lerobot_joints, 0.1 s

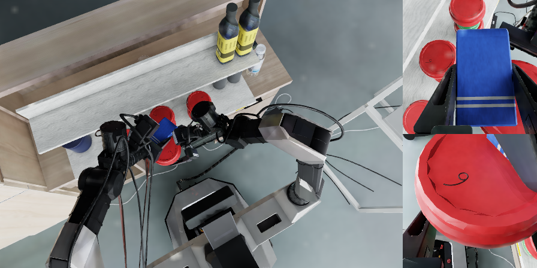R joints 38 107 -59 -20 37 -26, 306 15 324, 13 91 -39, 99 -15 -1, 75. L joints -37 105 -91 24 -20 25, 348 16 388, 30 -73 -62, -93 -37 -1, 50. Camera 99 14 1117, 25 -14 -96, -48 -88 0
{"right_j1.pos": 37.7, "right_j2.pos": 106.9, "right_j3.pos": -59.2, "right_j4.pos": -19.8, "right_j5.pos": 37.1, "right_j6.pos": -26.0, "right_grip.pos": 71, "left_j1.pos": -37.1, "left_j2.pos": 105.3, "left_j3.pos": -91.3, "left_j4.pos": 23.8, "left_j5.pos": -20.4, "left_j6.pos": 24.5, "left_grip.pos": 47}

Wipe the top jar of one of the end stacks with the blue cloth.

{"right_j1.pos": 37.8, "right_j2.pos": 106.9, "right_j3.pos": -59.0, "right_j4.pos": -20.0, "right_j5.pos": 37.2, "right_j6.pos": -26.1, "right_grip.pos": 54, "left_j1.pos": -35.6, "left_j2.pos": 108.3, "left_j3.pos": -95.2, "left_j4.pos": 26.0, "left_j5.pos": -21.2, "left_j6.pos": 25.5, "left_grip.pos": 31}
